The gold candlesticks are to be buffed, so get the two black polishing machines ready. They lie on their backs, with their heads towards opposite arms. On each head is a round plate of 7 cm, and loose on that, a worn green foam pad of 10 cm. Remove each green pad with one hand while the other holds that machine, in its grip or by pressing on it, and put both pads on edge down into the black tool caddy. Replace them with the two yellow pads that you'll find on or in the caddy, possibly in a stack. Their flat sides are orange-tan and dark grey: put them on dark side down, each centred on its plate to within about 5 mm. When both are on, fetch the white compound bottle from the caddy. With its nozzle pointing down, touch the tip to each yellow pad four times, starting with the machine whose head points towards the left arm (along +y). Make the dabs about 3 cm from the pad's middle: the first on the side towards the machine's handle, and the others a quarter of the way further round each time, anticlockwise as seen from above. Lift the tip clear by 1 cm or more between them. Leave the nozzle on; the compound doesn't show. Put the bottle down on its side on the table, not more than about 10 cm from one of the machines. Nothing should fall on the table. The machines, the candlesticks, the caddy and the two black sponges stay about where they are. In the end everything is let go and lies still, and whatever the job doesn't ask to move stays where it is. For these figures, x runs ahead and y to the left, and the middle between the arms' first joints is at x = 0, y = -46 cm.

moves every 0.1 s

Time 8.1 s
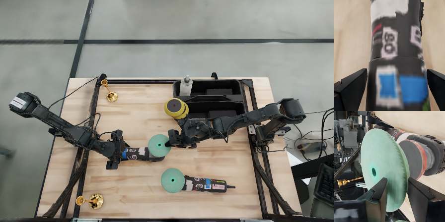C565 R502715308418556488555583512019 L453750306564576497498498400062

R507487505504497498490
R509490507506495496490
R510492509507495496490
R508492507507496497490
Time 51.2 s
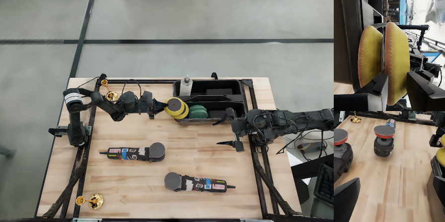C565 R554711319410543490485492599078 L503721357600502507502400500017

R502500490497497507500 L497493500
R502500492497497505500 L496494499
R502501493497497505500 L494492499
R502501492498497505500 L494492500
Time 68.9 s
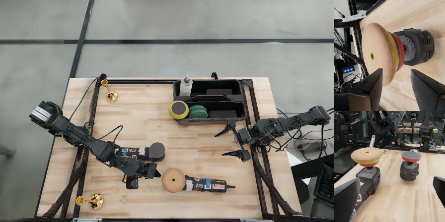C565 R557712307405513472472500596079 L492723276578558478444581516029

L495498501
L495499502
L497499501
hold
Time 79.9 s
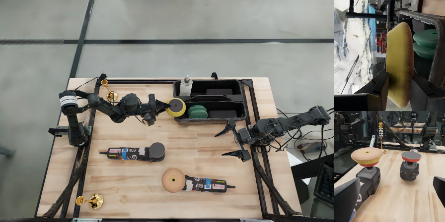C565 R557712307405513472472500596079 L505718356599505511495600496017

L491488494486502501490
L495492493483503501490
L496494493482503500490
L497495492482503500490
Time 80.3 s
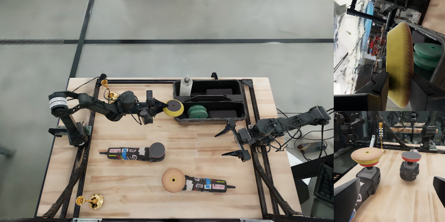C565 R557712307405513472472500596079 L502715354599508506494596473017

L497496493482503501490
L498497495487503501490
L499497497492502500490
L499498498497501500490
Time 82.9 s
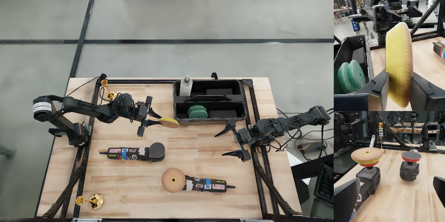C565 R557712307405513472472500596079 L497714334596518480479507402017

L493501483472501509490
L493502483471501509490
L493501483471501509490
L492501483472501510490
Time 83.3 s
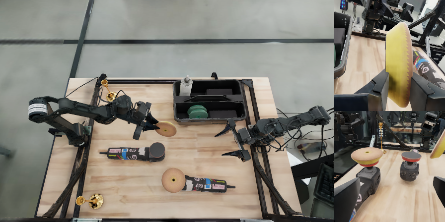C565 R557712307405513472472500596079 L494715328594521472481466408017

L492500484473500511490
L492500485473500511490
L491501485474500511490
L491500485475500511490
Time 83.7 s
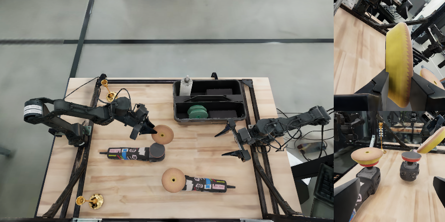C565 R557712307405513472472500596079 L490715322591524465489433426017

L492500486476500511490
L492501486477500512490
L492501487478500512490
L492500488479499511490
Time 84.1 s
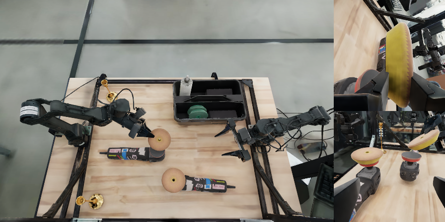C565 R557712307405513472472500596079 L487715316587526458502413450017

L492499489481499510490
L493500490483499510490
L494500491484500509490
L494501492486499508490
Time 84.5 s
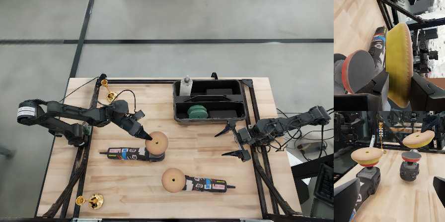C565 R557712307405513472472500596079 L484715312584527453514405471017

L494501492488499508490
L496500494490500507490
L497500496492500505490
L498499497494500503490
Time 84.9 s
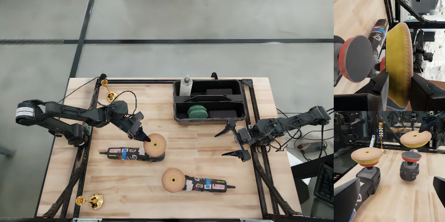C565 R557712307405513472472500596079 L483715310582528451523404484017

L498500498497500502490
hold
hold
hold
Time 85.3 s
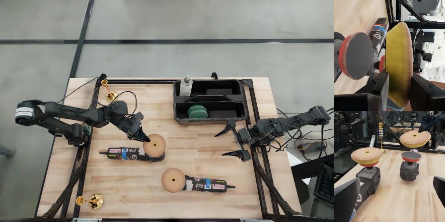C565 R557712307405513472472500596079 L482715310582528450524404486017

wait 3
L502504498
L504506498
L505511497
L505514498
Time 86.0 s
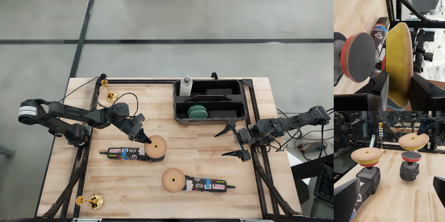C565 R557712307405513472472500596079 L484718309582528450523404485017

L505514498
L503512498
L501511498
L500507500500500500514
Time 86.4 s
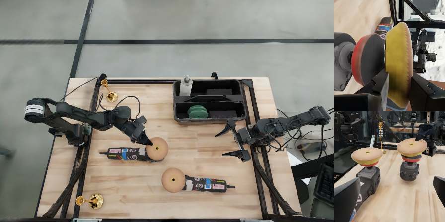C565 R557712307405513472472500596079 L485722308582528450523404485017

L500503500500500500505
L500502500501500502512
L500503500502500505506
L501503500505499508509
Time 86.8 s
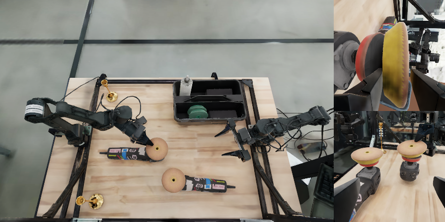C565 R557712307405513472472500596079 L485723308581532450528405484030

L500503500507500510505
L500503500508500512506
L500502501508500513500
L498501501506500511500
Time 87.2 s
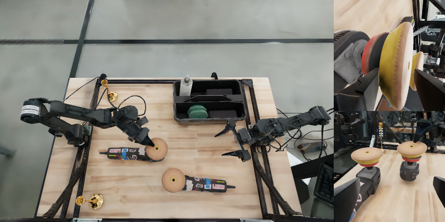C565 R557712307405513472472500596079 L485724308574550455542413474037

L496502503505500509500
L493502504503500505500
L492502504
L492503504
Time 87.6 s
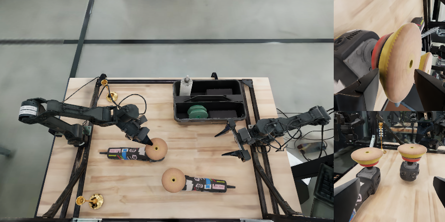C565 R557712307405513472472500596079 L482725310571556457548417471037

L495502503
L496500503
L495500503500500499500
L494501503
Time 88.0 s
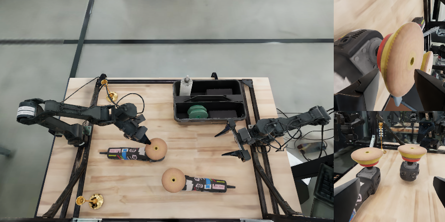C565 R557712307405513472472500596079 L480725311571555457547417471037

L495501503499500499500
L495500503
L495501503
L496500502500500499500
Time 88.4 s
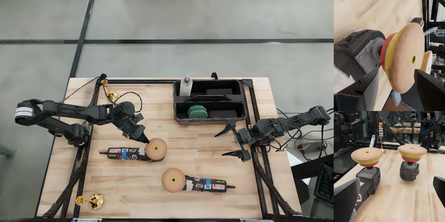C565 R557712307405513472472500596079 L478725312572554456546416472037

L496501502
L496500502
L497500502
L497500501499500499500
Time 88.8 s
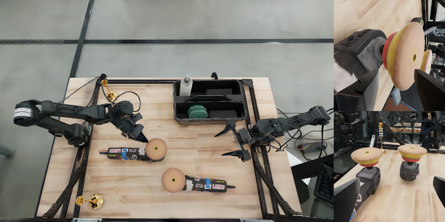C565 R557712307405513472472500596079 L477725313572553456545415472037

L496500502
L495501503
L496500503500500499500
L496500502
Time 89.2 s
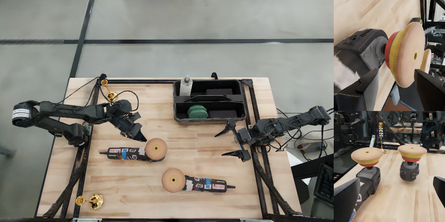C565 R557712307405513472472500596079 L476725314573552456544415473037

L498501501
hold
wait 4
L501500501499499500500
L503499502498498500500
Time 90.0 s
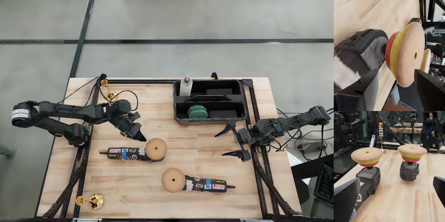C565 R557712307405513472472500596079 L476725314574551456544414473037

L506497505495496501500
L510496509493493502500
L513494513492491502500
L516494515490489502500
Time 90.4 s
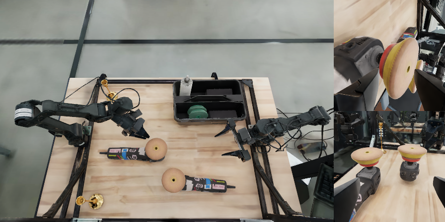C565 R557712307405513472472500596079 L480723318576549459548414486037

L518493518488487503500
L520492521486486503500
L522491525485485502500
L523492527483484502500
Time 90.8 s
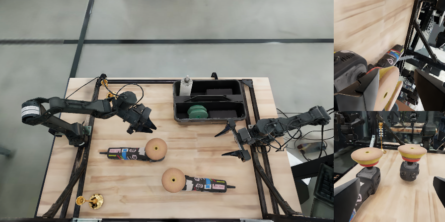C565 R557712307405513472472500596079 L488720327582545465552415513037

L523492529481483502500
L523492531481483501500
L522492534480483501500
L522493536479483500500
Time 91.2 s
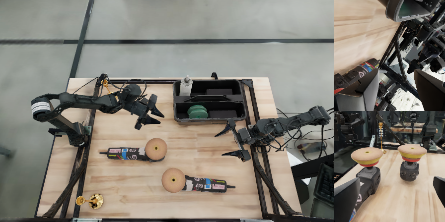C565 R557712307405513472472500596079 L497718340588539475547425547037

L521494537478483500500
L520494538478483499500
L518494539478483498500
L516495539478484498500
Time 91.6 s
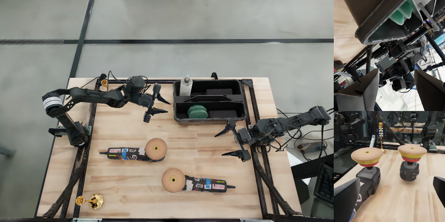C565 R557712307405513472472500596079 L505716355594532486531444576037

L514496538478485497500
L513497538478486496500
L511499537479487496500
L508499535480489496500
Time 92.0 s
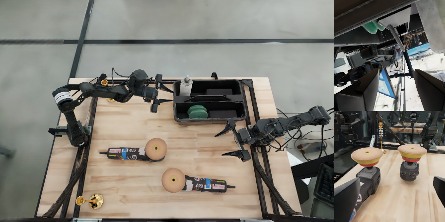C565 R557712307405513472472500596079 L509716370597525496512468594037

L507499533482490495500
L505500531483490495500
L504500528485491496500
L503500524487493496500
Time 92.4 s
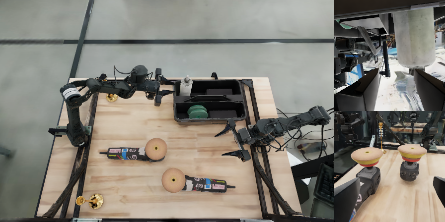C565 R557712307405513472472500596079 L511716382598520504498490599037

L502500521489494496500
L501500517491496497500
L501500512493497498500
L500500507496498499500
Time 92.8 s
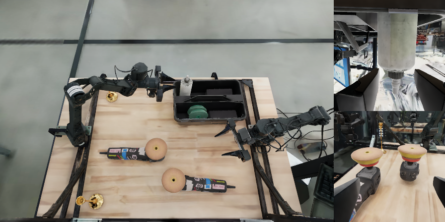C565 R557712307405513472472500596079 L512717388598517507492501600037

L500499503
hold
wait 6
L502501500500500500505
L503501501500500500505
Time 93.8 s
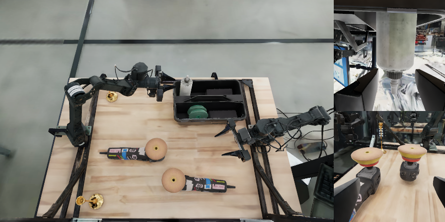C565 R557712307405513472472500596079 L512717388598517508492502600040

L506502500500500500519
L508503501500500500516
L510503501500500500526
L510503502500500499518
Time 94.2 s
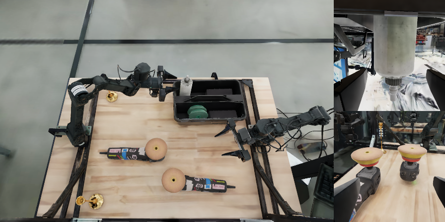C565 R557712307405513472472500596079 L515718389598517508492502600067

L512503502500500499517
L514503501500500500508
L515503501500500500505
L515503501
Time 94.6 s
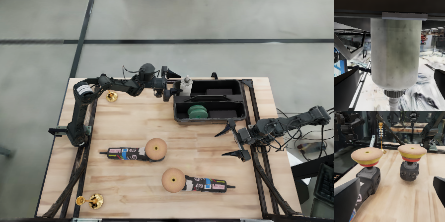C565 R557712307405513472472500596079 L521719389598517508492502600079

L515502501
L515502501
L511502501
L511501500
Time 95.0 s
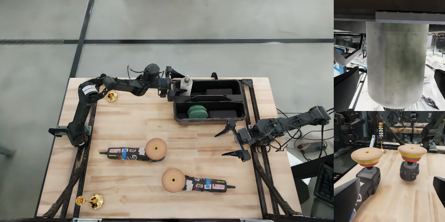C565 R557712307405513472472500596079 L526720390598517508492502600080

L511501500
L508501500500500500480
L504501500500500500480
L502499500500500500469
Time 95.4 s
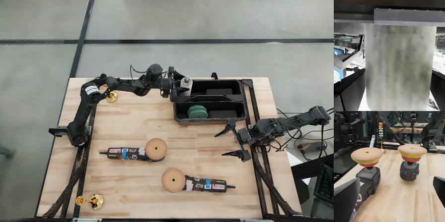C565 R557712307405513472472500596079 L529721390598517508492502600060

L500500500500500500480
L500499500500500500484
L500499500500500500484
L500500500500500500484
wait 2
L500494500
L500487500
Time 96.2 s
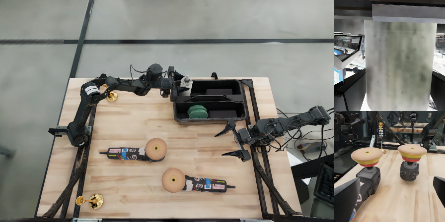C565 R557712307405513472472500596079 L529721390598518508491503600058

L499475500
L498463500
L496451499
L495445498
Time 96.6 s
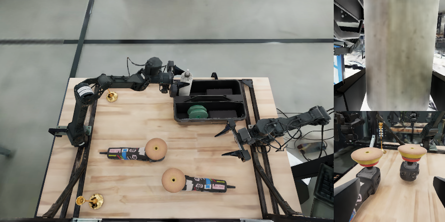C565 R557712307405513472472500596079 L528707390598518508491503600058

L494448497503501499490
L495454495506502499490
L496467491511503499490
L498477488514504500490
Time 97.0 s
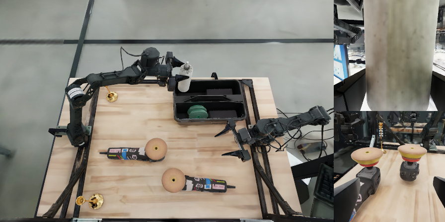C565 R557712307405513472472500596079 L526692388598518507494494600058

L499486489512503500490
L500491493509502500490
L500494497505501499490
L500495499
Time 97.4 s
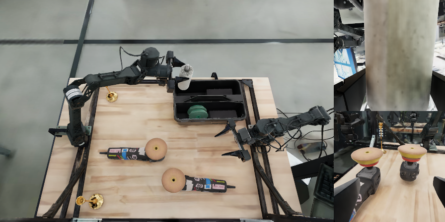C565 R557712307405513472472500596079 L526690385598518506497484599058

L499495499
L499495500
L500495500
L500497500
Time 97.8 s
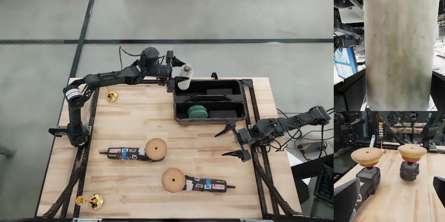C565 R557712307405513472472500596079 L526689385598517506497483599058

L500497500
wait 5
L500500499
L501501496502501500490
L503501493504502500490
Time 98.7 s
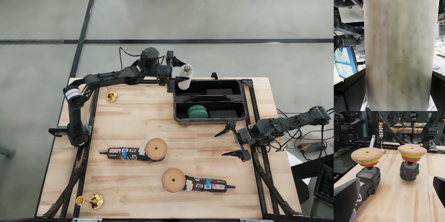C565 R557712307405513472472500596079 L526689385598517506497482598058

L504500491507502500490
L506502487510502500490
L506502484512503500490
L507502481514504500490
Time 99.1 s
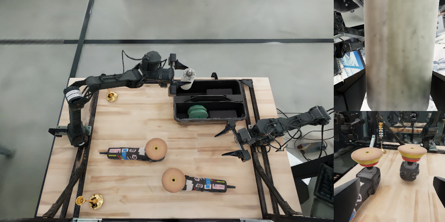C565 R557712307405513472472500596079 L529690379599516504502468595058

L508502479516504500490
L509503476518504500490
L509502474520504499490
L509502471521505499490
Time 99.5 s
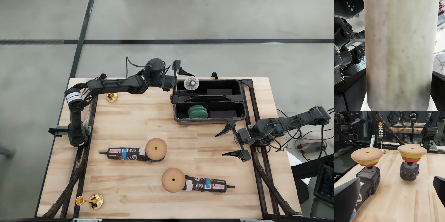C565 R557712307405513472472500596079 L532691369599515501508445583058

L509503469522505499490
L508503467524506498490
L507503465525506498490
L507504464526505498490
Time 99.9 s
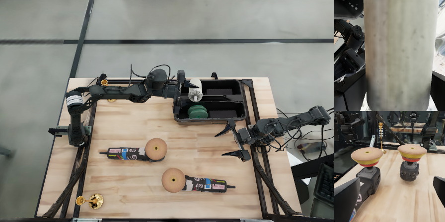C565 R557712307405513472472500596079 L536692356599513496513421560058

L506503461527506497490
L505503461528506497490
L503503461528506496490
L502503459528506495490
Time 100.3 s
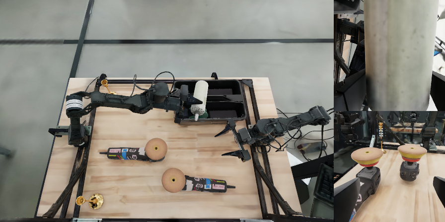C565 R557712307405513472472500596079 L537694340599511491513404524058

L501503458529505495490
L500503458529505495490
L498503458529505494490
L496503458529505494490
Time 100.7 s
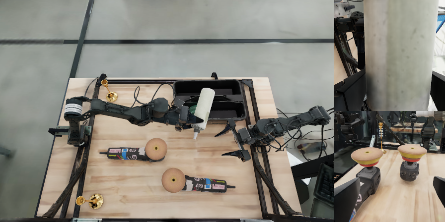C565 R557712307405513472472500596079 L537695323599508485505401484058

L495503459529505494490
L494503460529505493490
L493503461528504493490
L492503461527504492490
